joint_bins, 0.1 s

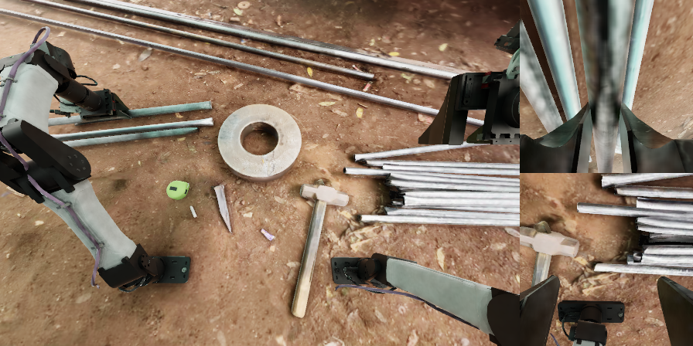R joints -11 85 111 -88 -5 -10, 271 -353 315, 48 0 -88, 1 -100 1, 87. L joints 24 142 134 -69 2 -77, 502 483 79, 24 7 -97, 96 16 25, 23. Camera 92 0 611, 33 1 -94, 1 -100 0

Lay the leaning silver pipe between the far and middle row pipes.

128 128 128 128 128 128 255 128 129 125 132 128 128 0
